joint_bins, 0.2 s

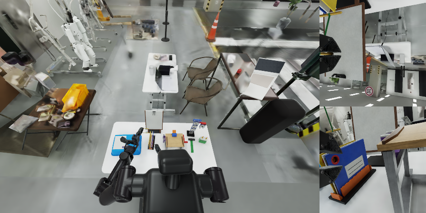R joints -6 -8 62 -77 -121 -33 10, 412 88 127, 84 39 -38, -42 2 -91, 23. L joints 7 36 -15 -101 123 0 3, 531 232 276, 92 -32 -24, 24 -2 97, 5. Camera -81 67 1420, 62 -1 -79, 1 -100 2

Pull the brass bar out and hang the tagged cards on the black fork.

127 129 128 131 127 129 129 59 135 134 131 133 132 135 118 0
